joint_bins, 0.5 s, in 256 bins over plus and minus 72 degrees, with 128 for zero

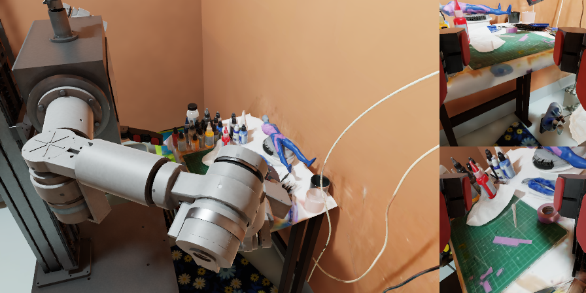R joints 4 50 106 94 65 49 -148, 475 -106 142, 28 88 -39, 80 -44 -41, 106. L joints 121 59 -5 -79 128 80 -128, 175 134 79, 87 -48 -9, -48 -87 -5, 106. Camera 139 -895 884, 22 75 -62, 96 -27 0

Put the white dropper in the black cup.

109 143 135 97 118 143 116 255 125 113 132 132 124 141 114 255
